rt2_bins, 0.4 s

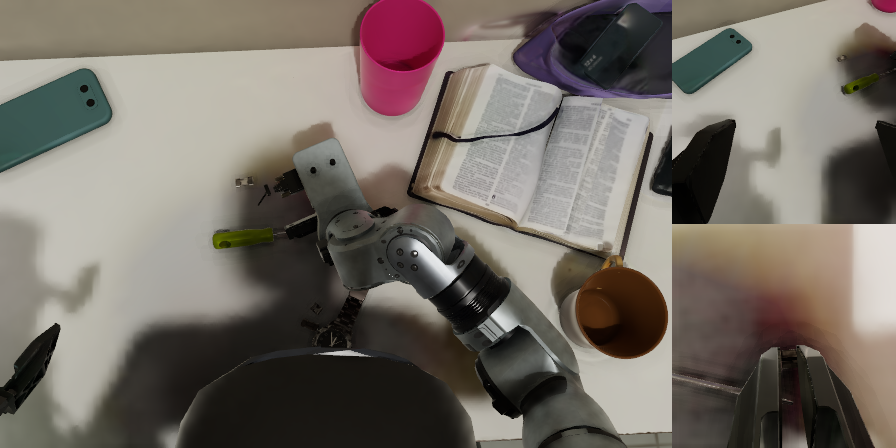R 291 14 12, 47 19 -86, 37 -93 0, 8. L 153 281 189, 77 -30 -57, -34 -94 3, 82. Camera 112 9 721, 22 0 -98, 0 -100 0

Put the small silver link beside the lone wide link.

0 134 138 151 128 129 135 255 128 128 128 128 128 128 0
